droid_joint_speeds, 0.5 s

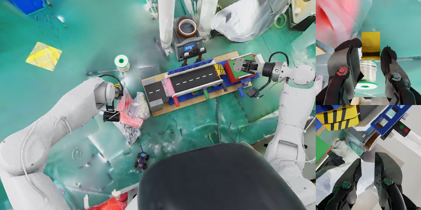R joints -68 -58 115 -71 170 15 -86, 472 -392 166, 55 69 -47, -8 60 79, 17. L joints -4 -66 32 -73 153 -22 34, 512 148 67, 24 -10 -97, 30 95 -2, 24. Camera 193 25 1044, 21 -5 -98, -25 -97 0

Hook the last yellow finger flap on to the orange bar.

[-0.26, 0.02, -0.23, -0.72, -0.40, -0.04, 0.26, 0.85, -0.01, 0.62, -0.13, -0.57, -0.05, 0.48, -0.29, 1.00]
